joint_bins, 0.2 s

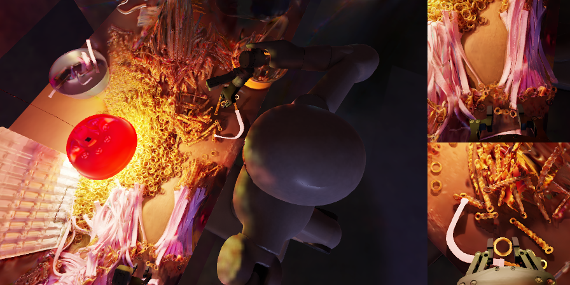R joints 95 106 -105 -124 42 46 46, 303 -324 157, 26 32 -91, 77 -64 0, 27. L joints -23 108 49 -94 -50 -12 -68, 277 417 183, 14 -56 -82, -97 -25 0, 35. Camera 123 155 1014, 15 -31 -94, -90 -44 0

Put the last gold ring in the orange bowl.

104 140 150 135 125 114 138 46 128 128 128 128 128 128 128 128
